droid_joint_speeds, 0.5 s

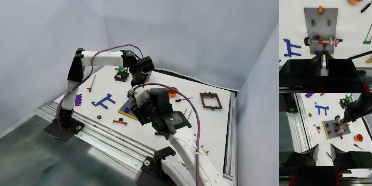R joints 50 27 36 -37 -13 -24, 120 -123 194, 38 81 -46, 92 -29 26, 43. L joints -52 118 112 -65 -24 -48, 315 -17 148, 49 2 -87, 2 -100 -1, 8. Camera -290 -340 692, 68 37 -63, 47 -88 -1

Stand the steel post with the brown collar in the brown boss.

[0.00, 0.00, 0.00, 0.00, 0.00, 0.00, 0.50, 0.00, 0.00, 0.00, 0.00, 0.00, 0.00, 1.00]
